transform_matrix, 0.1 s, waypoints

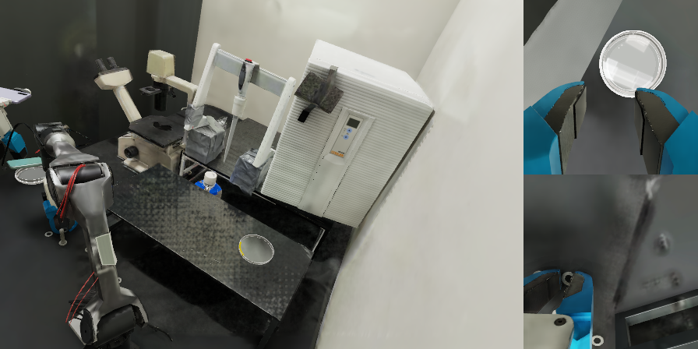R 190 98 12, 2 2 -100, 89 -46 0, 17. L 250 383 97, 27 13 -95, 39 -92 -1, 44. Camera -242 -525 782, 82 19 -54, 38 -88 27
right matrix: 0.459 0.888 0.017 0.190 0.888 -0.460 0.023 0.098 0.029 0.004 -1.000 0.012; gripper: 0.017
left matrix: 0.881 0.386 0.273 0.250 0.365 -0.922 0.127 0.383 0.301 -0.012 -0.954 0.097; gripper: 0.044

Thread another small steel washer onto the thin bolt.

right matrix: 0.450 0.893 0.020 0.188 0.893 -0.450 0.029 0.096 0.034 0.005 -0.999 0.007; gripper: 0.015
left matrix: 0.878 0.392 0.274 0.251 0.370 -0.920 0.130 0.383 0.303 -0.013 -0.953 0.097
